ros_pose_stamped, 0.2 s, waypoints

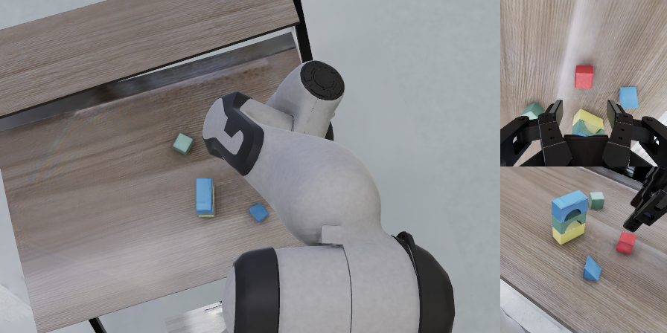R 308 -49 98, -5 32 -95, -96 -28 -4, 53. Camera 46 40 1364, 19 -6 -98, -29 -96 0
pose: {position: {x: 0.3078, y: -0.0489, z: 0.0979}, orientation: {x: -0.791, y: 0.590, z: 0.116, w: 0.114}}
gripper: {position: 0.0534}

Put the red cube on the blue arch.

pose: {position: {x: 0.3152, y: -0.0602, z: 0.0635}, orientation: {x: -0.779, y: 0.607, z: 0.121, w: 0.098}}
gripper: {position: 0.0540}
